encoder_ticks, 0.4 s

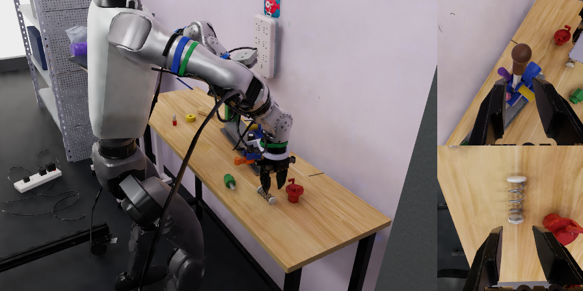R joints -64 -47 96 28 13 16 45, 282 -188 49, 0 -1 -100, 98 18 0, 34. L joints -48 26 -35 -22 -62 74 29, 306 -2 204, 60 -42 -68, -71 -67 -22, 28. Camera -87 -875 585, 28 83 -48, 95 -32 0
1321,1509,3138,2364,2199,2226,2562,34,1497,2348,1651,1793,1348,2893,2376,28

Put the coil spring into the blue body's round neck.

1341,1545,3139,2423,2195,2198,2549,34,1497,2348,1651,1793,1348,2893,2376,28
